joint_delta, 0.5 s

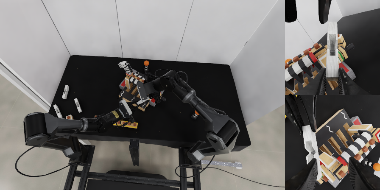R joints 43 84 -84 4 66 -73, 254 -44 248, 30 38 -88, 83 34 43, 42. L joints -64 78 -25 -24 -37 45, 218 2 173, 64 -73 -23, -74 -51 -44, 16. Camera -158 -24 922, 50 0 -87, 3 -100 2

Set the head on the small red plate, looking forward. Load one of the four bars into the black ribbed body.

R526444584466490427501 L500500500500500500484
